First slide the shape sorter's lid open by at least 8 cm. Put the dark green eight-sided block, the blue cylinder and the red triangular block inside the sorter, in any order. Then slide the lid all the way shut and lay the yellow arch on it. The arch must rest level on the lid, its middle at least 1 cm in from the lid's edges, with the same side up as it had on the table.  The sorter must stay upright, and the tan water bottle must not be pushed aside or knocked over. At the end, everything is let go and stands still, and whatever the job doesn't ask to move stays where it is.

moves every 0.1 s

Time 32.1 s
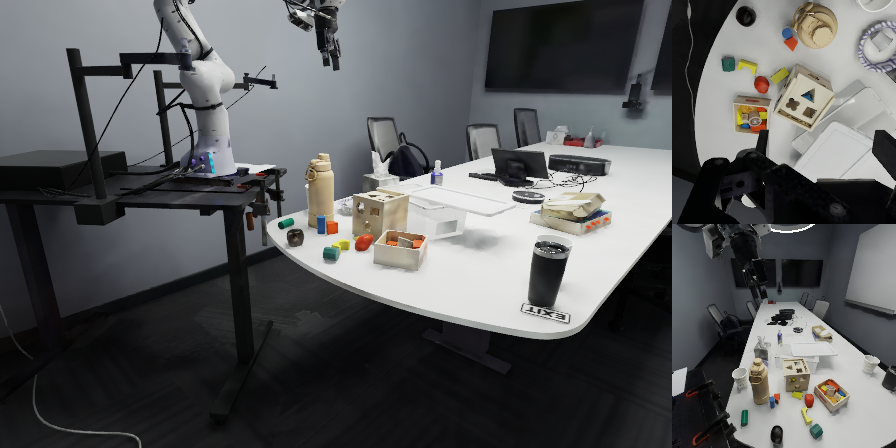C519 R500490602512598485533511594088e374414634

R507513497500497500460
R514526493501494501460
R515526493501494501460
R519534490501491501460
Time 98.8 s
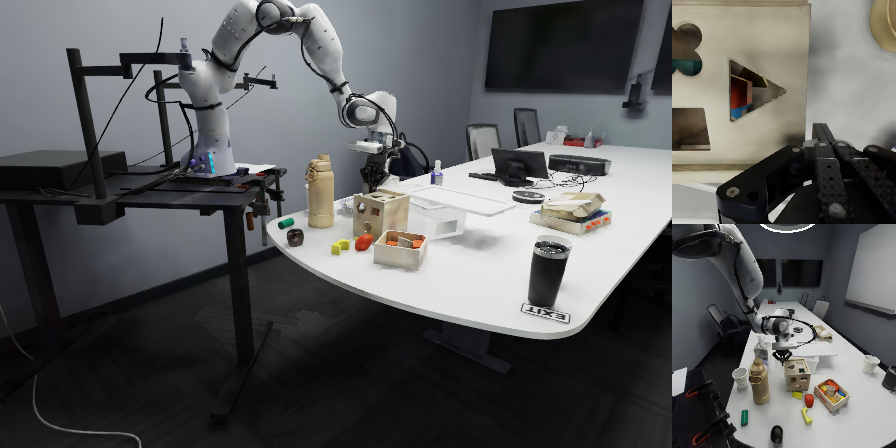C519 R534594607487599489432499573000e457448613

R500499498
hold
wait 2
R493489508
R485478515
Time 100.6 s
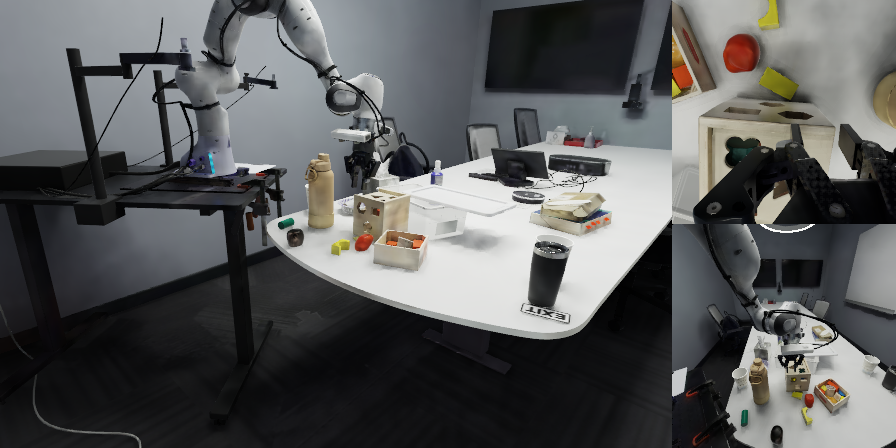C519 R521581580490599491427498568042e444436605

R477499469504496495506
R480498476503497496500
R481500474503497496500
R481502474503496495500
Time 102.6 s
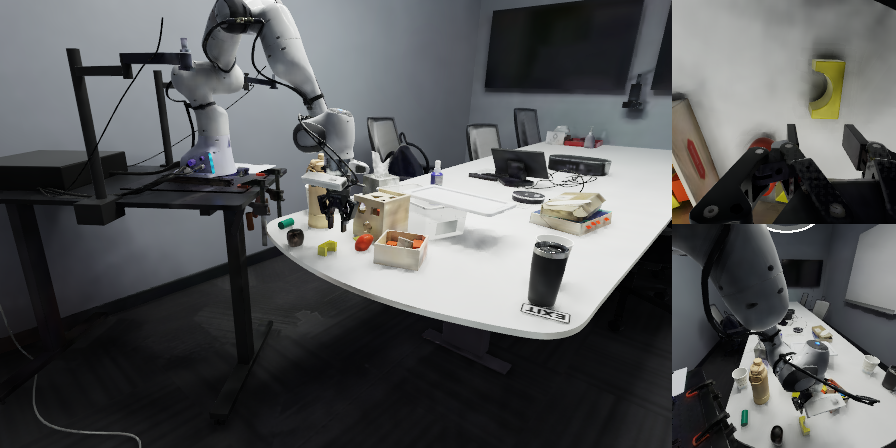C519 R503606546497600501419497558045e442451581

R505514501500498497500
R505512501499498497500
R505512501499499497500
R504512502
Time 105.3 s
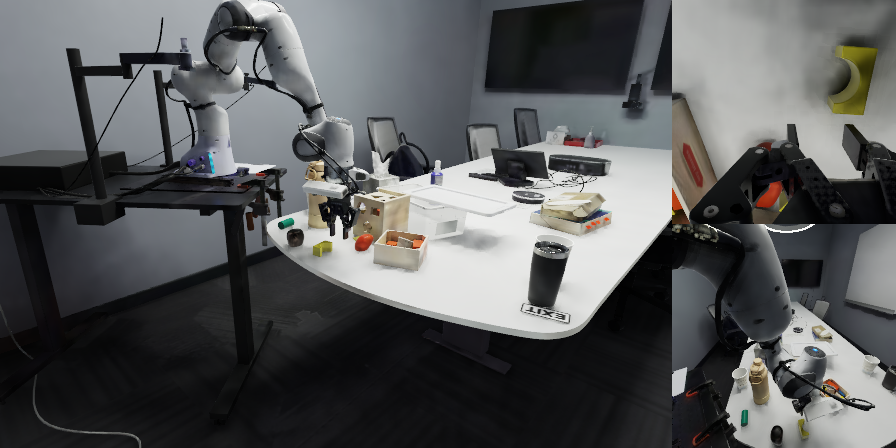C519 R505611546500600500418500558045e443455579

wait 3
R488500498501501500500
R477499496501503500500
R467500493501504500500
R465500492500505500500
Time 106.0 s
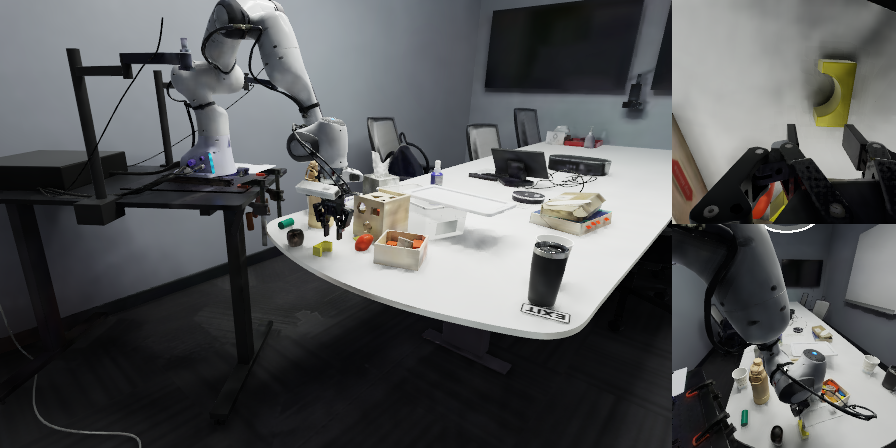C519 R498612546499600501420499560045e441454578

R469500493500504500500
R479506495
R487510497
R493514497
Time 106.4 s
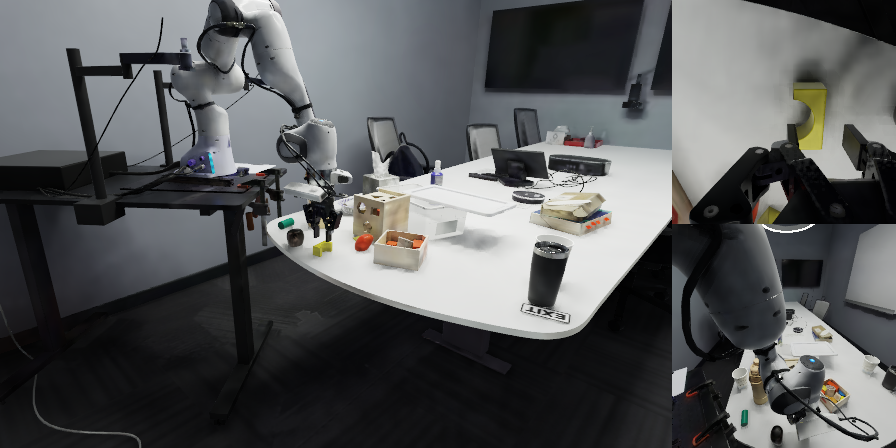C519 R492612545499600502422498563045e439453576

R496515497498500499500
R498517495
R499518495
R499519495
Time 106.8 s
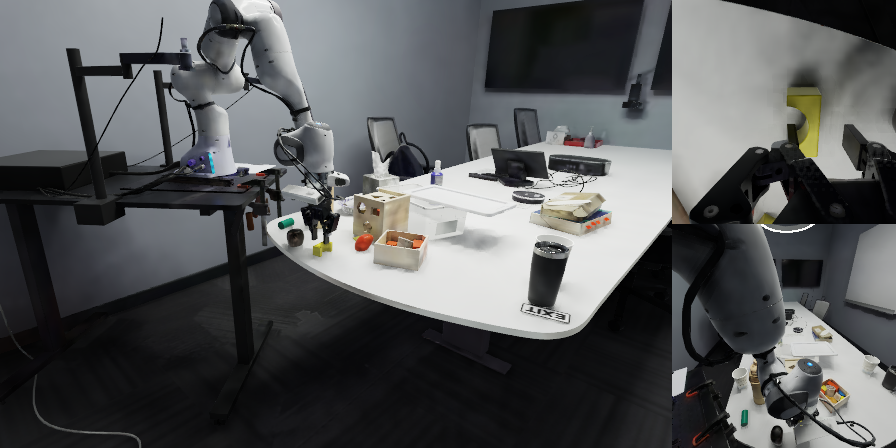C519 R490615545500600502423499564045e439454576

R500519495
R501517494
R502514493
R504512493
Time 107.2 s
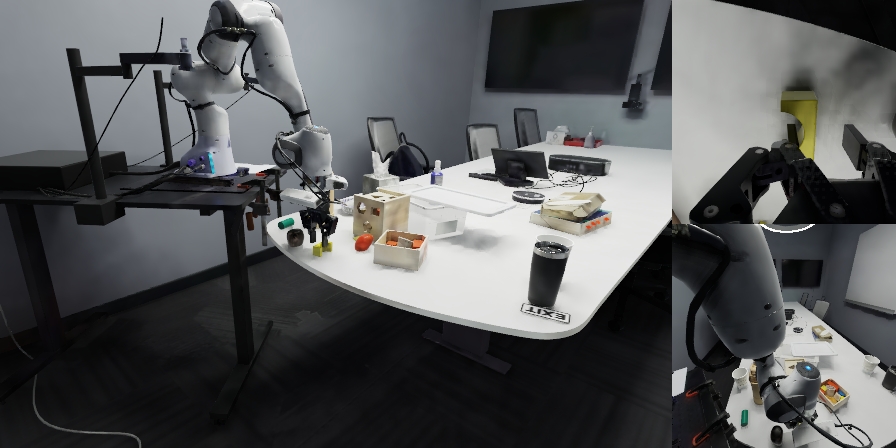C519 R489617546500600502423499564045e440456575

R504510492
R505509492
R504509493
R504507496
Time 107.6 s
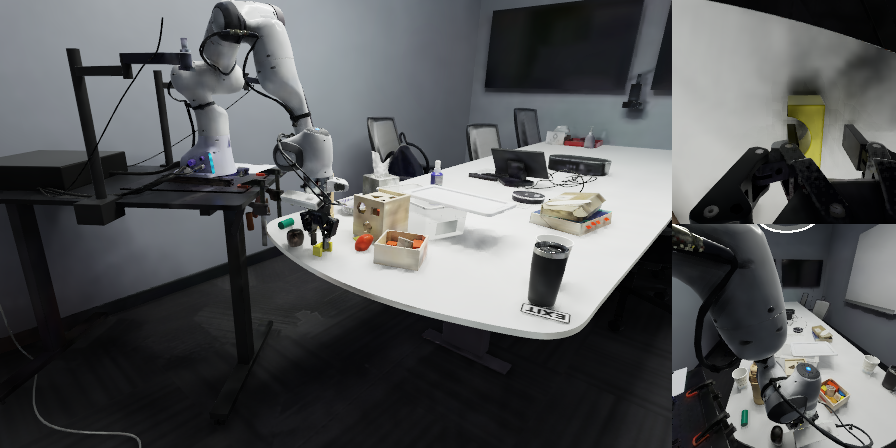C519 R490619544500600500422500563045e441457575

R502505497
R501502499
hold
R499498500
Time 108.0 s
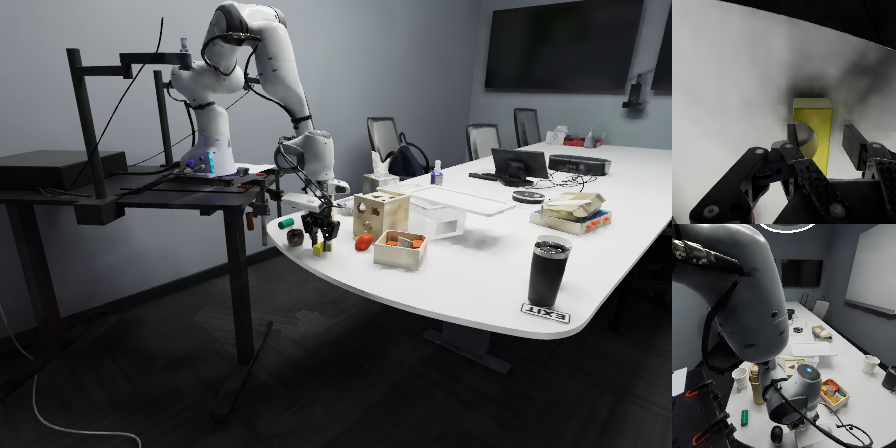C519 R490620544500600500422500563045e442459575

R499498501
R499498501
R499498501
R499498501
R499498501
R499498501
R499498501
R499498501
R499498501
R499498501
R499498501
R499498501
R499498501
R499498501
R499499501
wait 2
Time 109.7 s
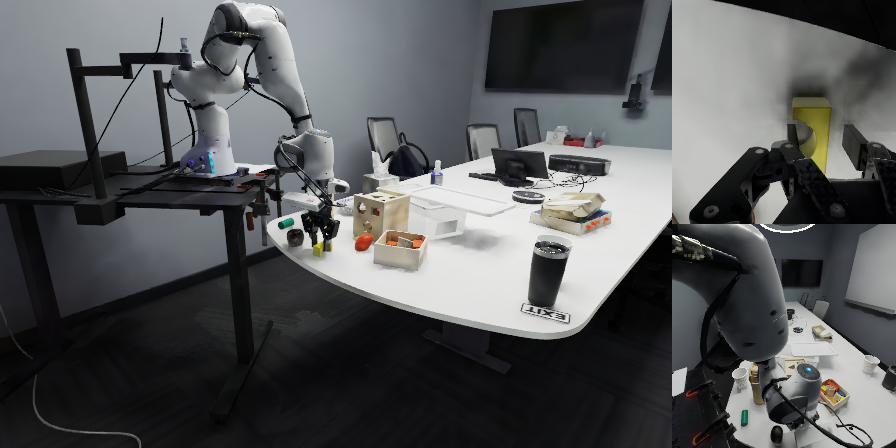C519 R490619544500600500422500563045e442458575

hold
hold
R500500500501500500460
R500500500501500500460
R500500500501500500460
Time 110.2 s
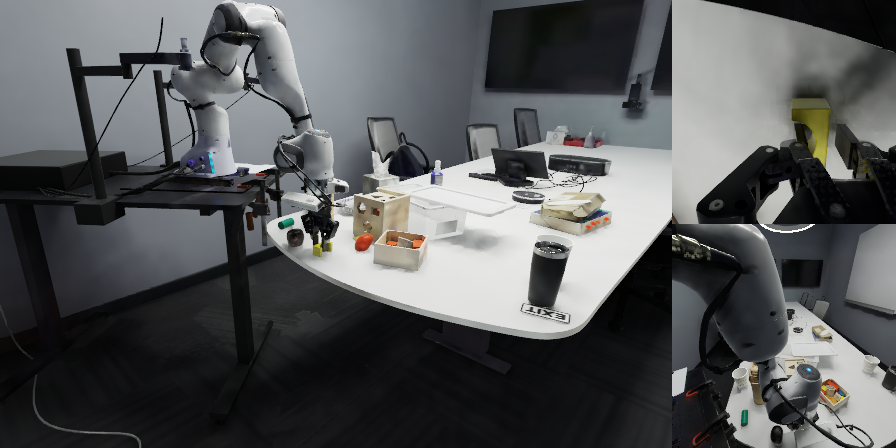C519 R490619544500600500423500563028e441458575

R500500501501500501467
R500500501500500501477
R500500501500500501485
R500500501500500501486
R500500501500500501486
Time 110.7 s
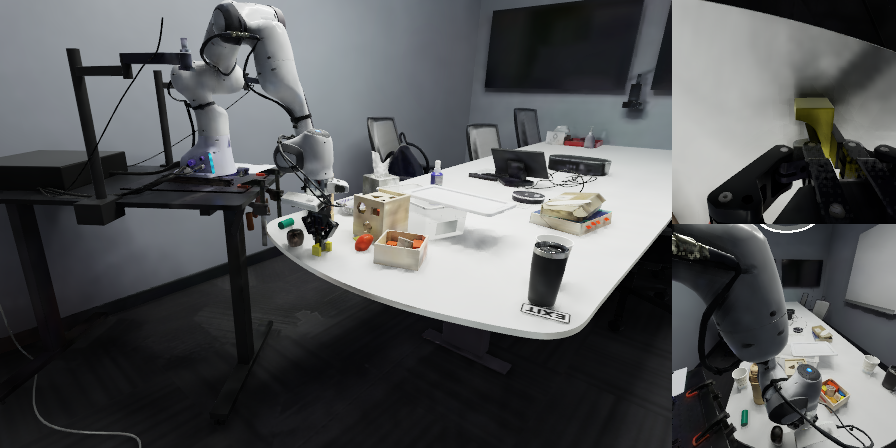C519 R490619544500600500423500563014e441458575

hold
hold
hold
hold
R498484502
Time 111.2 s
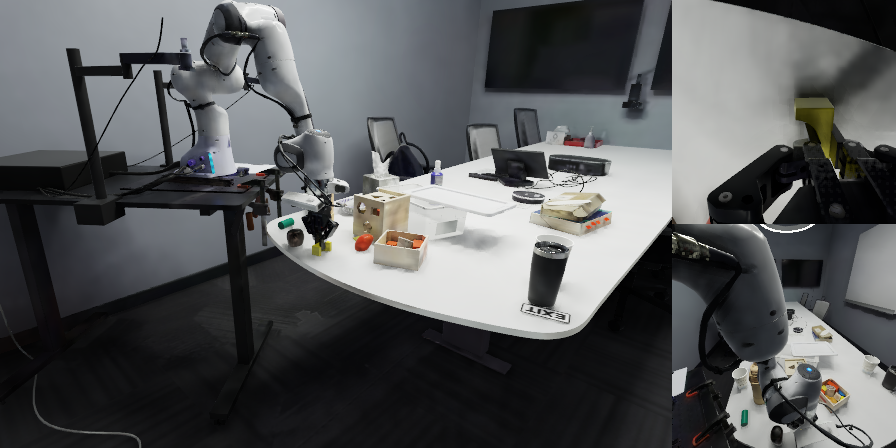C519 R490619544500600501423499563014e441457576

R495468504
R497448506
R500433510
R511426517
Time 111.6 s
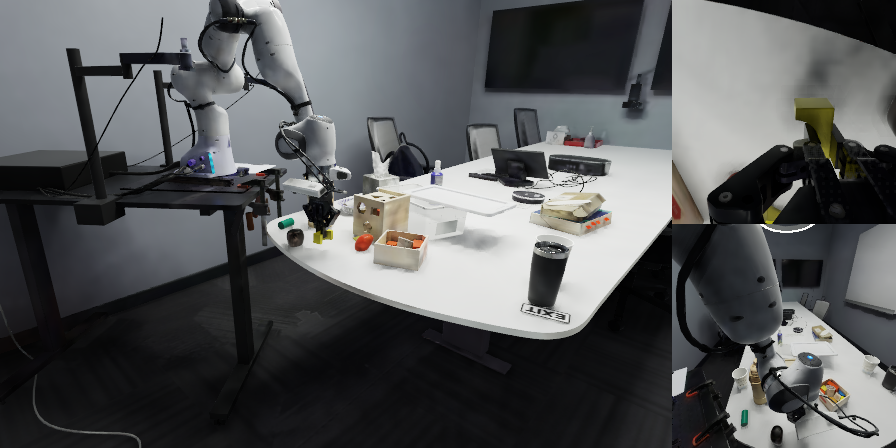C519 R492607545499600499422500563014e438449580

R519425523
R529432531
R536441537
R536456537
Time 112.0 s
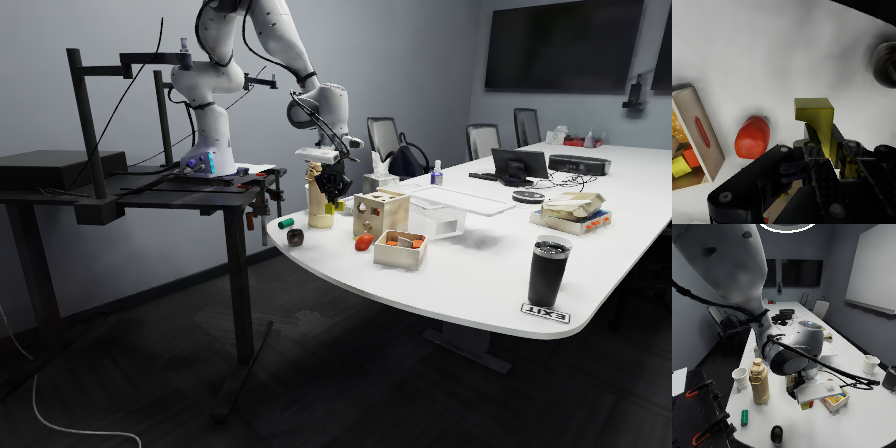C519 R501587553499600500422499562014e434436589

R534468536
R532477533
R523486522
R526487520
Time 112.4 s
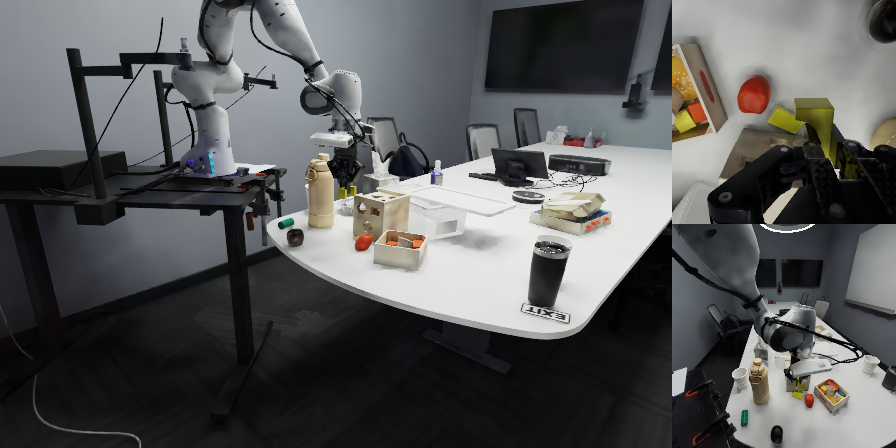C519 R510579563499600499422499562014e434433596

R529487520
R535485524
R530488519
R531488521
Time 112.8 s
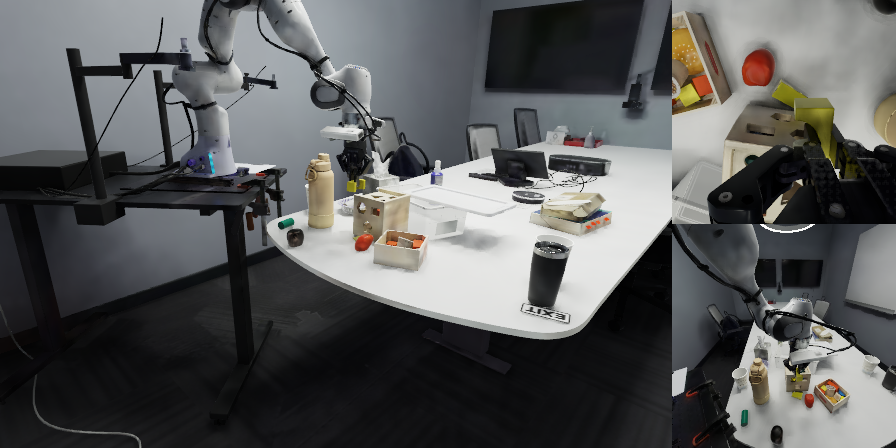C519 R518576570499600499422499562014e436432599

R532489523
R536488526
R531491521
R533498522
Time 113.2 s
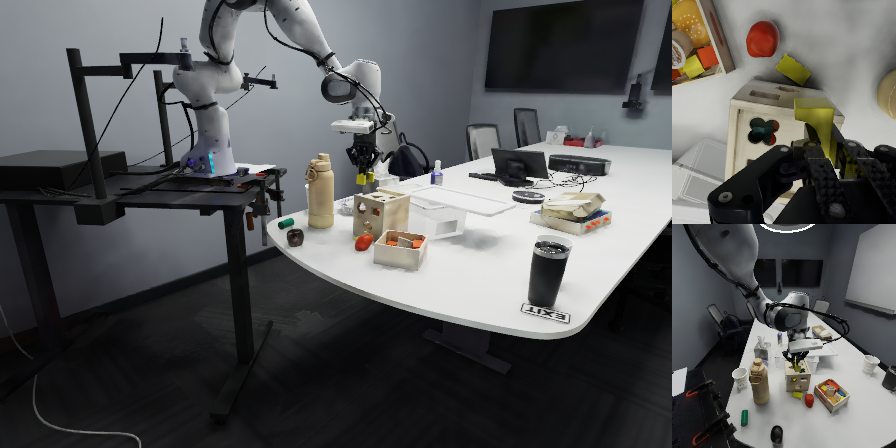C519 R526572578499600499422500562014e438432602

R535504523
R538509525
R533511520
R526520513
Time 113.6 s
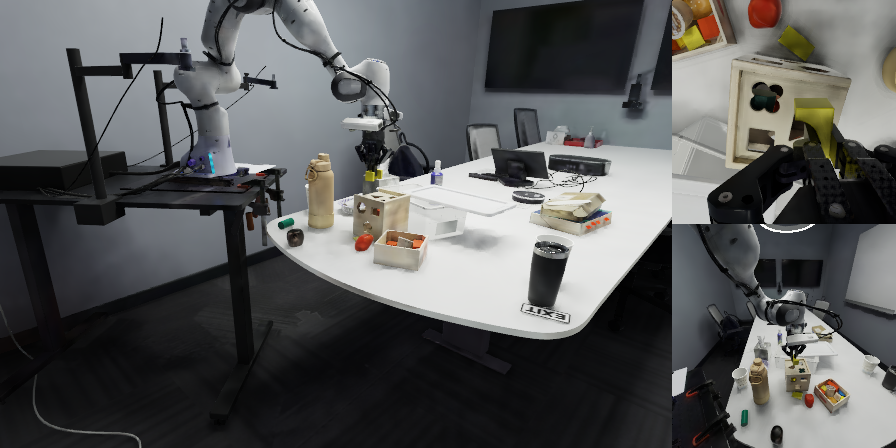C519 R533571586499600499422500562014e442434604

R519526505
R514529499
R513529497
R514526496
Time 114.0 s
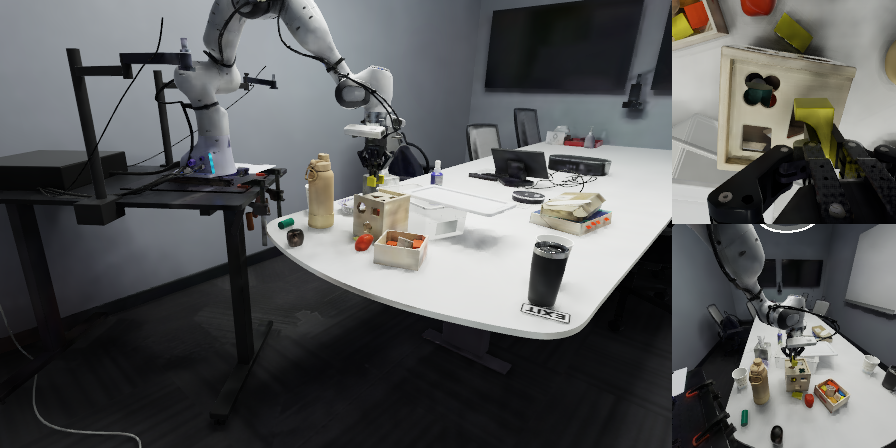C519 R534577588497600501422497563014e445438603

R514522495
R515520495499500497490
R514518495499500497490
R514518495499501497490
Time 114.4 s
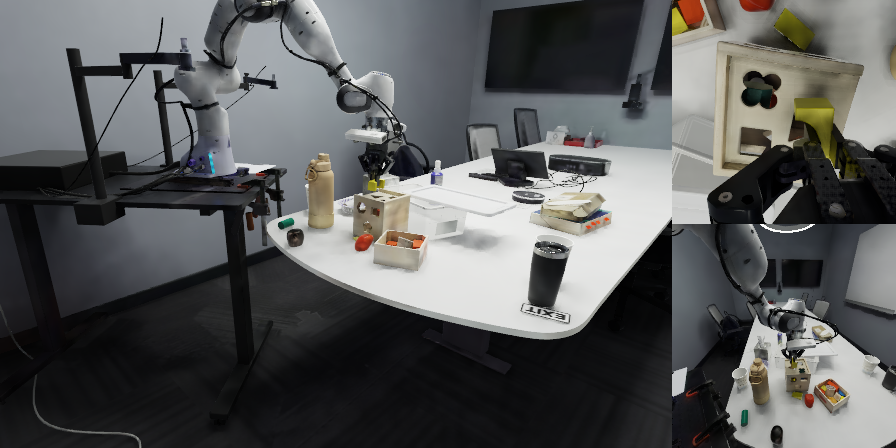C519 R535580589497600501422497563014e447440602

R513518495499501497490
R513516494499501497490
R512513494499500497490
R512511493499500497490
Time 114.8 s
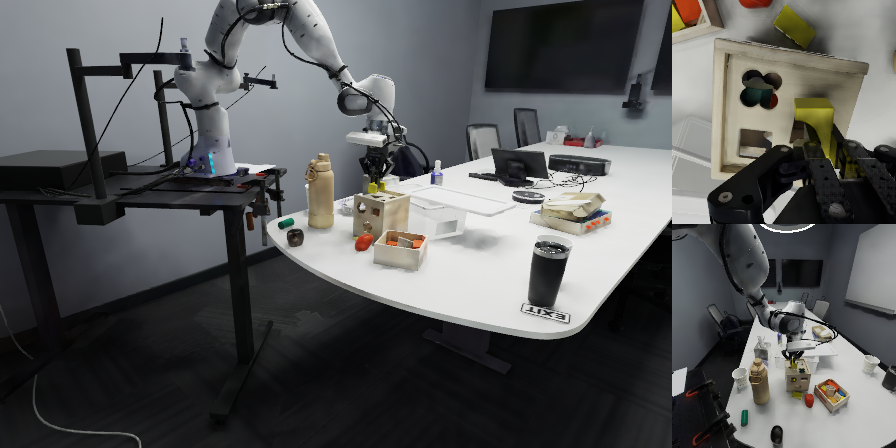C519 R536582589497600501422496563014e448442602

R511509493499500497490
R511509493499500497490
R510509494499500497490
R508509495
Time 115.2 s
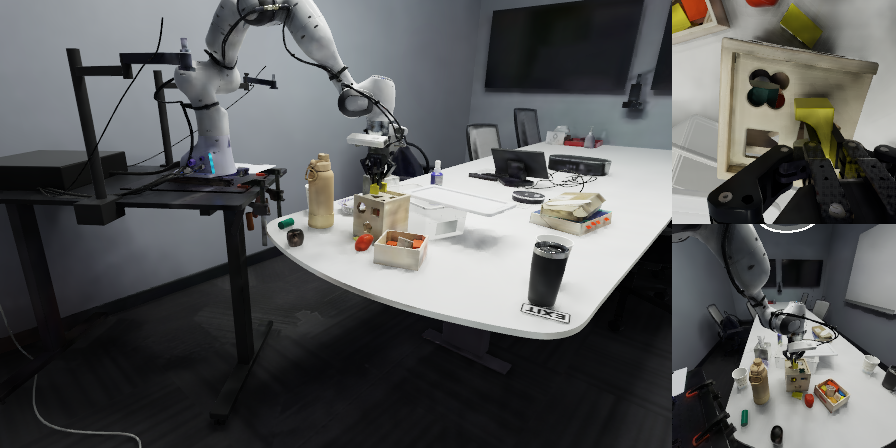C519 R537583588498600501422498563014e449443601

R506507497
R504503498
R502500499
hold
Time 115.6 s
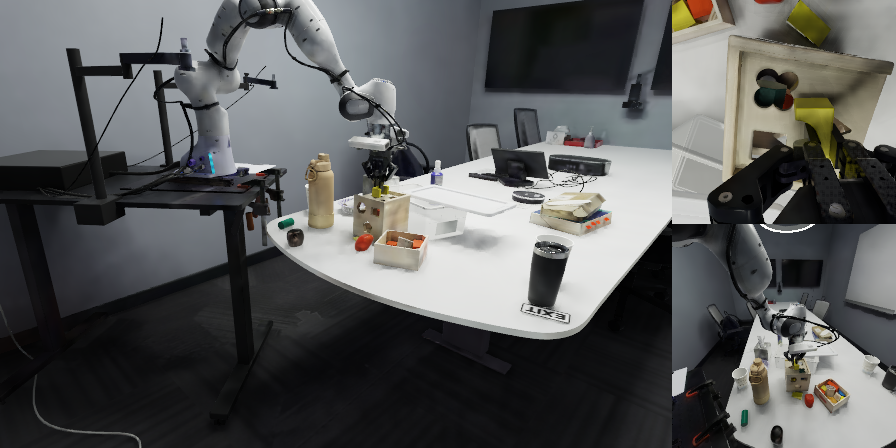C519 R539585587499600501422499563014e450444601

R499498500
R498498501
R498498501
R498498501
R498498500
R498498500
R498498500
R498498500
R498498500
R498498500
R498499500
R497499500
R497499500
R497500500
R497500501
R498500500
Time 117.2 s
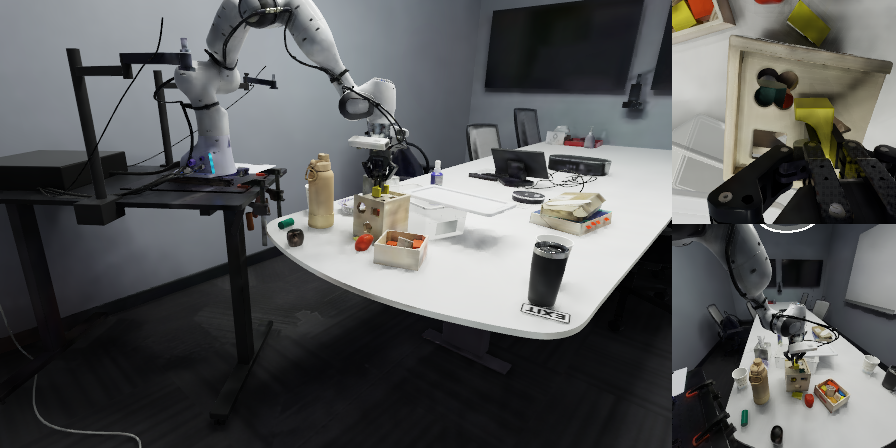C519 R539585587499600500422499563014e450444601

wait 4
R500503500
R500505500
R500508500
R501510500
